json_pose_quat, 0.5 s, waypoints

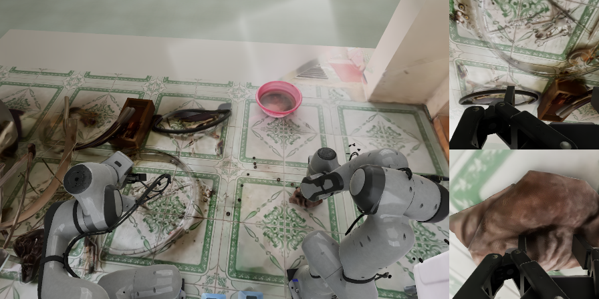R 404 -396 38, 1 -3 -100, -55 83 -3, 58. L 351 363 392, 47 -2 -88, 1 100 -1, 88. Camera -125 32 1241, 56 -2 -83, -8 -100 -2
{"right": {"position": [0.404, -0.396, 0.038], "rotation": [0.000, -0.288, 0.957, -0.018], "gripper": 0.058}, "left": {"position": [0.351, 0.363, 0.392], "rotation": [0.240, 0.002, 0.971, -0.008], "gripper": 0.088}}

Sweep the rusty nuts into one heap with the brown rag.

{"right": {"position": [0.484, -0.303, 0.024], "rotation": [0.000, -0.272, 0.962, 0.004]}}
